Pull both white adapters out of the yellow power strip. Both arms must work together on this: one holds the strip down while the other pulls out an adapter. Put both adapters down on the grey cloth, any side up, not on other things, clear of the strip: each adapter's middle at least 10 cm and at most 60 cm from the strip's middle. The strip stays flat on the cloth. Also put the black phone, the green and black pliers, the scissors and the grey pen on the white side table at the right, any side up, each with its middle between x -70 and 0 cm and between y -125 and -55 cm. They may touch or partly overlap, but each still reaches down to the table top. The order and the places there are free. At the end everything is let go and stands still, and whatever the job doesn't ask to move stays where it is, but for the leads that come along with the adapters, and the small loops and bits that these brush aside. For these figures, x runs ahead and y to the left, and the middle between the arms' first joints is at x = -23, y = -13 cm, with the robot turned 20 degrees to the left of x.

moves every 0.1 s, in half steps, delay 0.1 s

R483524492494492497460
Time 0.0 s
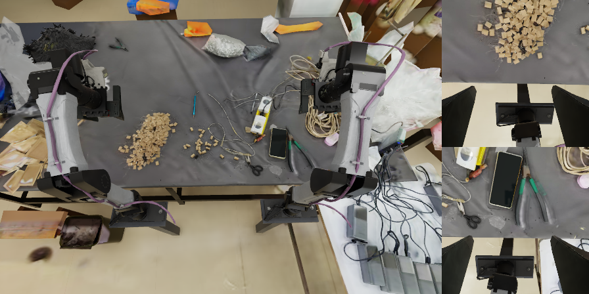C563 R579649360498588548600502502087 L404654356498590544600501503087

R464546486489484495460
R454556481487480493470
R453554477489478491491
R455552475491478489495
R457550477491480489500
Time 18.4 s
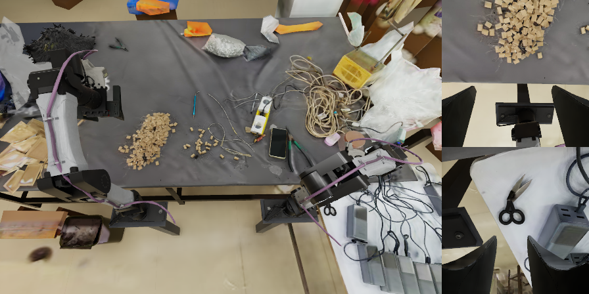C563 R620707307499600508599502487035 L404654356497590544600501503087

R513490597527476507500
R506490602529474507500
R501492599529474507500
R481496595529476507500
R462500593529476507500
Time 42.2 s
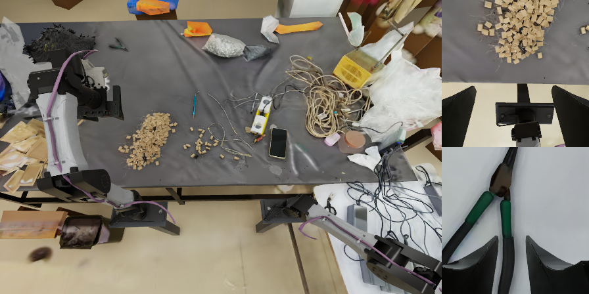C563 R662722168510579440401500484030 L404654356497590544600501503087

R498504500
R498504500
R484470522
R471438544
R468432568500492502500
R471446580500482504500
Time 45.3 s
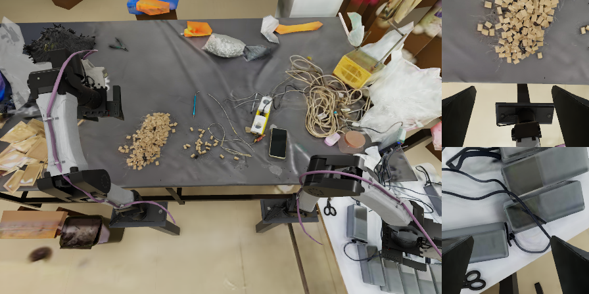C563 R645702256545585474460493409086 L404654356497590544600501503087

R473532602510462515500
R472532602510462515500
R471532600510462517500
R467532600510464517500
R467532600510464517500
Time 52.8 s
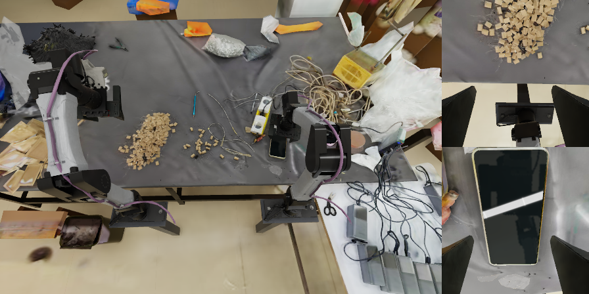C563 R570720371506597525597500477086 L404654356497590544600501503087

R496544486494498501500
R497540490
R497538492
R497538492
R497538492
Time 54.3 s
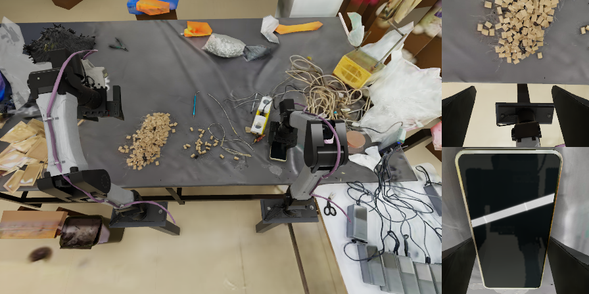C563 R570727365506599515598497479075 L404654356497590544600501503087

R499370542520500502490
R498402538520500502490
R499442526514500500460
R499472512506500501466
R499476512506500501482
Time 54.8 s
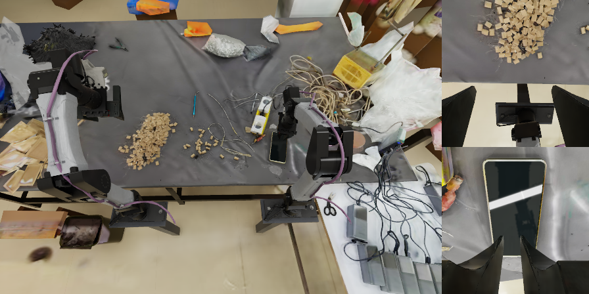C563 R570712369506598520598499478009 L404654356497590544600501503087

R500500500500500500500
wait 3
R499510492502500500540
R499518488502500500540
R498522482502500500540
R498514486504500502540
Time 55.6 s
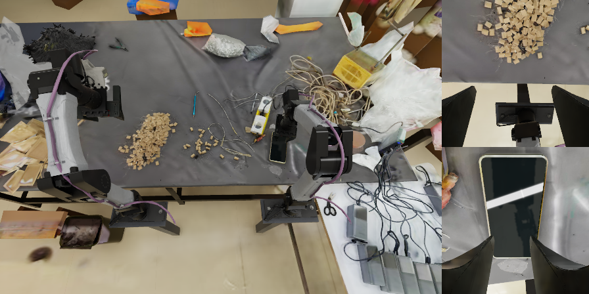C563 R570715367506598519598499479043 L404654356497590544600501503087

R499506488504500502540
R499500490506500501521
R499500494506502501505
R497500492506502501500
R497500494506502501500
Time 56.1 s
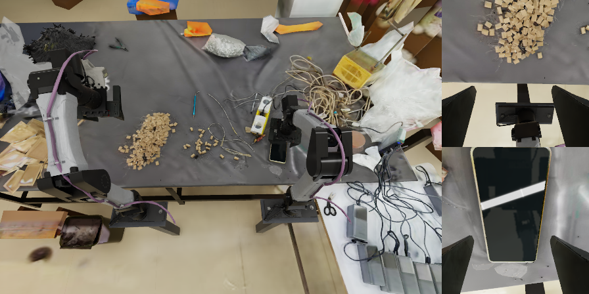C563 R570719364506598519598499479086 L404654356497590544600501503087

R498494496506500501500
R498490502506500501500
R498488504506500501500
R498488504
R498488502
R498488502
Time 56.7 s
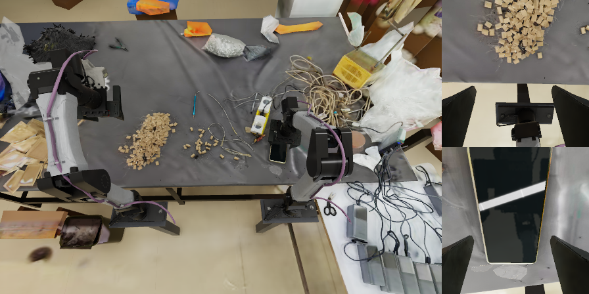C563 R570720363506598520598499479086 L404654356497590544600501503087

R498490502
R498494502
R498494502
R498496502
R498496502
R498496502
R498496500
R498496500
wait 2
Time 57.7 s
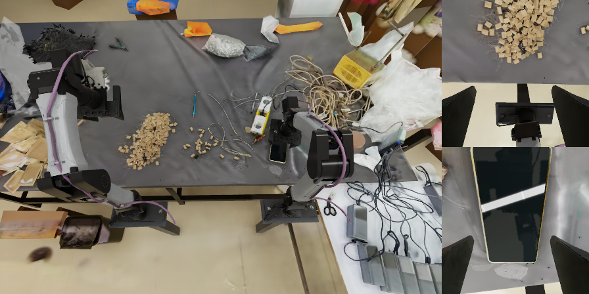C563 R570719364505598521598499479086 L404654356497590544600501503087

hold
hold
hold
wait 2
R500514498
R500528496500502500500
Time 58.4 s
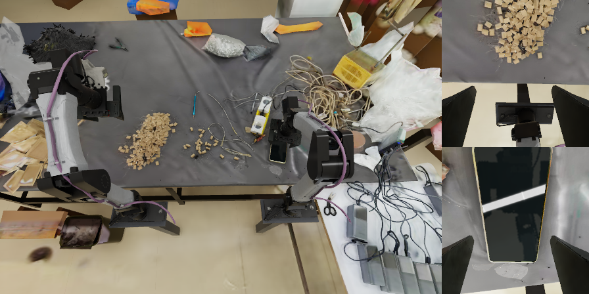C563 R570719364505597522598500479086 L404654356497590544600501503087

R501536492
R501538490
R501540492494504499500
R501540492494504499500
R501534490492502499500
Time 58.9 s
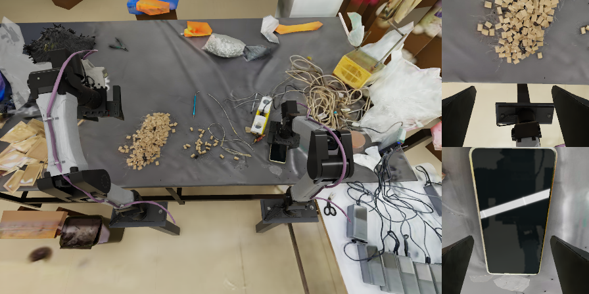C563 R569724364505597525598501479086 L404654356497590544600501503087

R503532488492502499500
R501530492492502499500
R501534492492502499500
R501530492492502499500
R503528492492502499500
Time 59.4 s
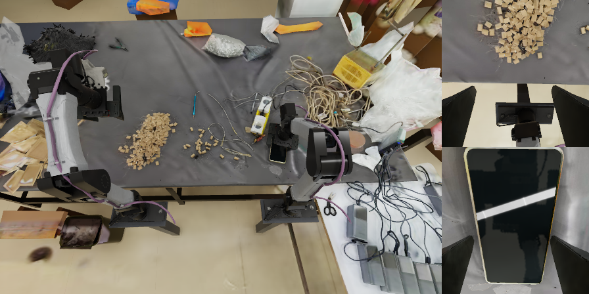C563 R569727364505597525598501479086 L404654356497590544600501503087

R503526492494502499500
R503524492494502499500
R503524490492502499500
R503522492492502499460
R503522492492502499460
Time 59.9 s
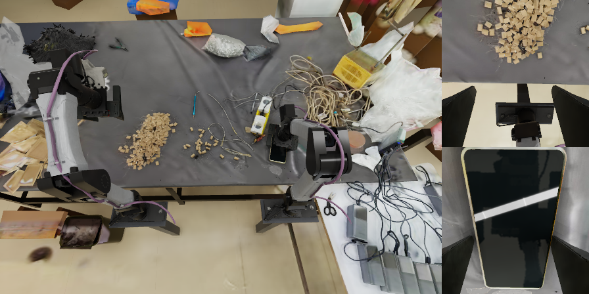C563 R569729364505597525598500479081 L404654356497590544600501503087

R501520490492502501460
R501520490492502501460
R501520490492502501460
R501520490492502501490
R501520490492502501490
R501520490492502501490
R501520490492502501490
R501520490492502501490
R501520490492502501490
R501520490492502501490
R501520490492502501490
R501500494492502501490
R502480496492502501490
R500448500492502501490
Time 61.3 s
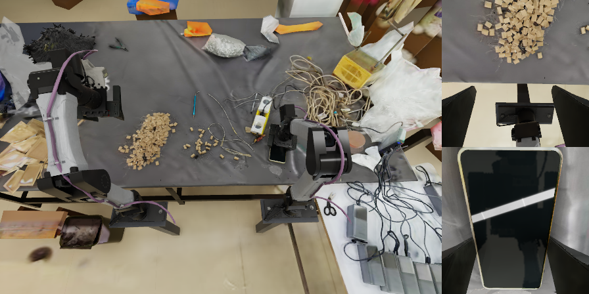C563 R569729364506597524598500478075 L404654356497590544600501503087

R501416510
R501388528508502501490
R501368542518502500490
R501398542520502500490
R502436536516502500490
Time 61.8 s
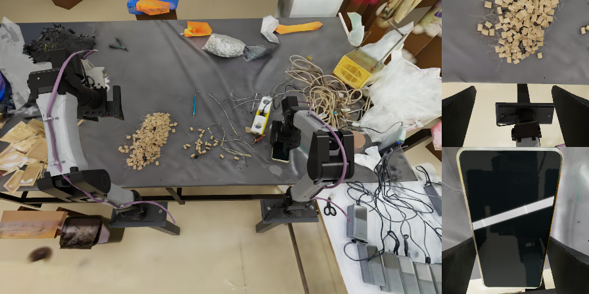C563 R569716361505599516598498479075 L404654356497590544600501503087

R503466522510502501490
R502472518508502501490
R502474518508502499490
R502474518508502499490
R502474520508502499490
R502474518508502501490
R502472518508502501490
R502474518508502501490
R502474520508502499490
R502474520508502499490
R502472520508502499490
R502472520508502499490
R502474520508502501490
R502472520508502501490
R502472518508502499490
R502472520508502499490
R502472520508502499490
R502474520508502501490
R502472520508502501490
R502472520508502499490
R502472520508502499490
R502472520508502499490
R502474520508502499490
R529468505508514499490
R555464492508524499490
R570462482508532499490
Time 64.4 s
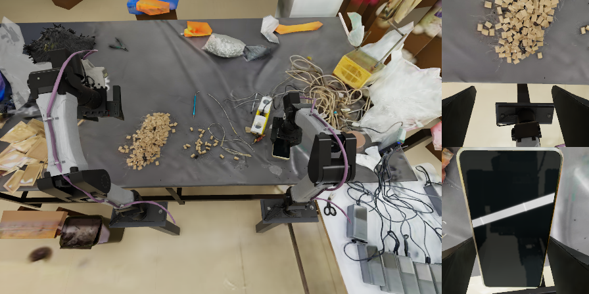C563 R570712361505598518597499477075 L404654356497590544600501503087

R581466470508536499490
R580474459504536498490
R578478457502536498490
R576476459502536498490
R580476459502536498490
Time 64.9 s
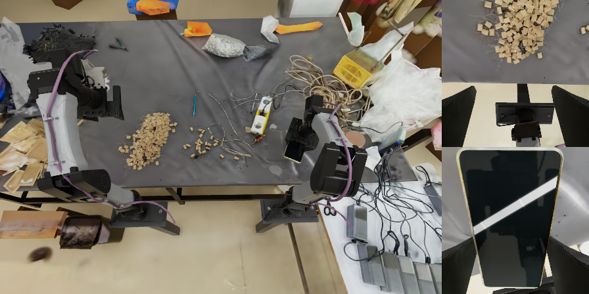C563 R585708355510598519589500455075 L404654356497590544600501503087

R578478459502534498490
R578478459502534498490
R577478455502534498490
R573478455502532498490
R573476453502530498490
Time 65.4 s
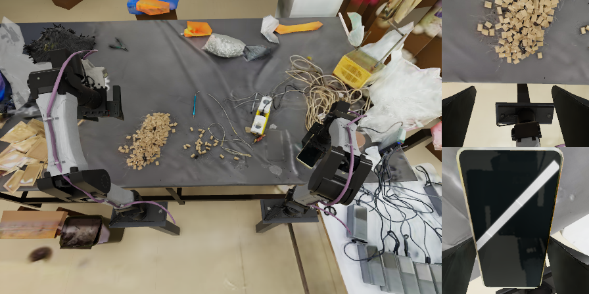C563 R601706347514598516574500433075 L404654356497590544600501503087

R573474451502530498490
R569472456504528496490
R569470454503528494490
R571468450505530493490
R567468450505528493490
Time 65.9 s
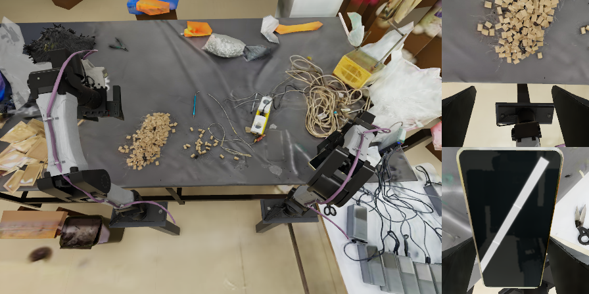C563 R614706336516598510556499417075 L404654356497590544600501503087

R564466446505528491490
R562466443505530491490
R562466443505528491490
R557468437503530492490
R555470433503530492490
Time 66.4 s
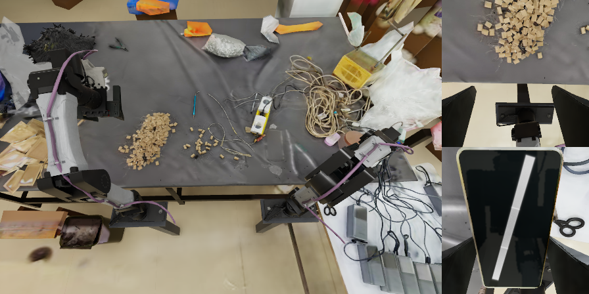C563 R624706323518598506535499406075 L404654356497590544600501503087

R553470436503528492490
R548470430503528492490
R546470424503530492490
R542472429503528490490
R536472425501528490490
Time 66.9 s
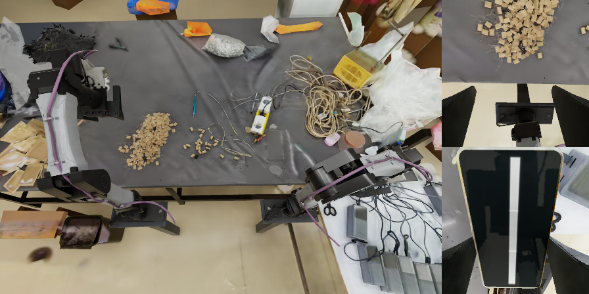C563 R631706308518598501512499401075 L404654356497590544600501503087

R533474422501530490490
R529474422501528490490
R525476419501528490490
R520478415501530490490
R519478417499528490490
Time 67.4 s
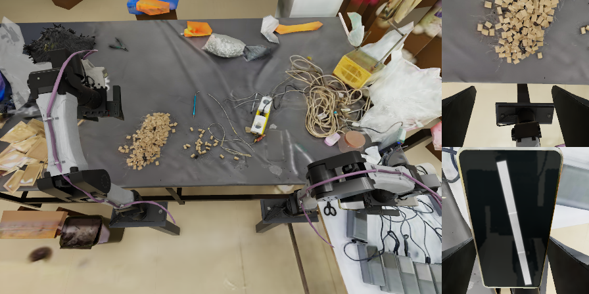C563 R634706292518598497489499401075 L404654356497590544600501503087

R516480416499528490490
R516482412497530492490
R516484412497528492490
R518484409497528492490
R521484405497530492490
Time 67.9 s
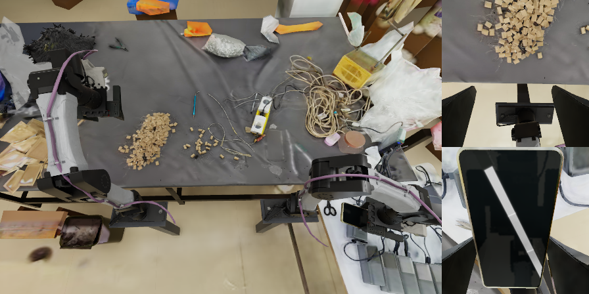C563 R633706275518598493466499406075 L404654356497590544600501503087

R522482409497528492490
R521482407495530493490
R519482403495530493490
R519482403495530493490
R517484401495532493490
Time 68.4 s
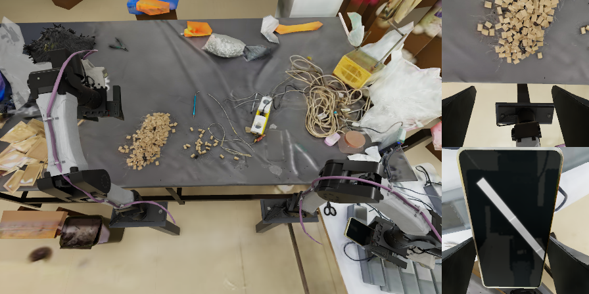C563 R634707258516598489446499416075 L404654356497590544600501503087

R517484399495532494490
R515484402495532494490
R514484398495534494490
R512484396493536495490
R510484398493536495490
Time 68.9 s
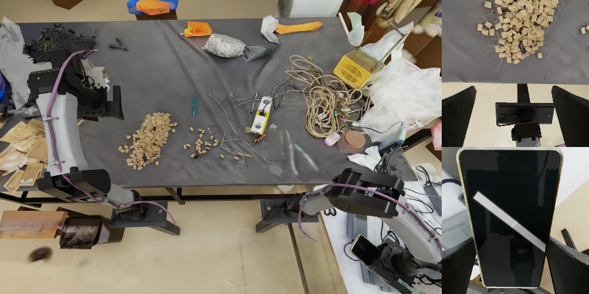C563 R634708241513598487430500429075 L404654356497590544600501503087

R508486398493538495490
R506486395494540497490
R504486395494538497490
R500486395494540499490
R496486394494540501490
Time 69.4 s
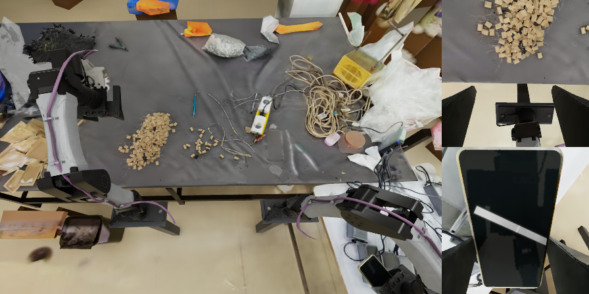C563 R636709224512598484416501446075 L404654356497590544600501503087

R496486396492540501490
R494488394492540501490
R492488394492542501490
R490488396492540501490
R489504401492540503490
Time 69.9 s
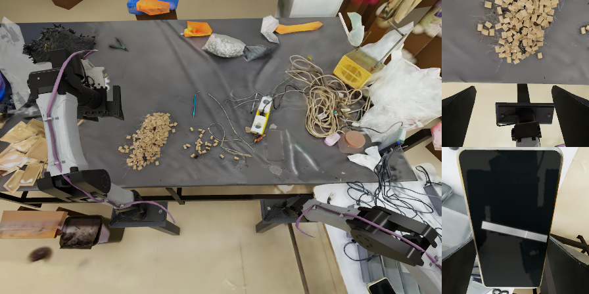C563 R636710207508598482406501467075 L404654356497590544600501503087

R489518403492540503490
R489518421494534503490
R486536445494524503490
R485548461494516503490
R488562469492510503490
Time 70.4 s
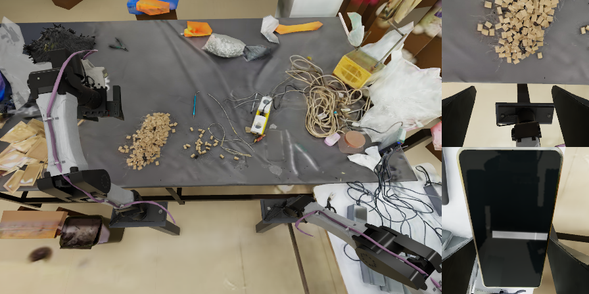C563 R637716194504598479401501484075 L404654356497590544600501503087

R478584484499508506490
R473596491503508508490
R473572493503506508490
R475550491501506508490
R478534486498506504490
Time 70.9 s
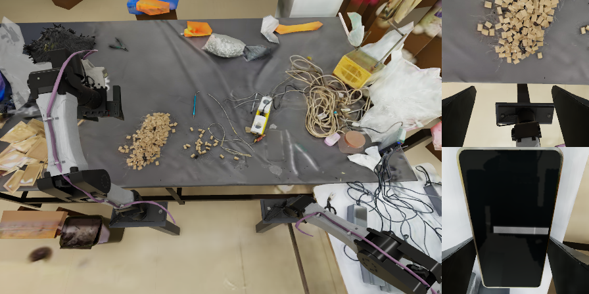C563 R637731193504598479401501485075 L404654356497590544600501503087

R482522482496506504514
R478516486499506506513
R477514489501506506511
R477514489501506506500
R477514489501506506500
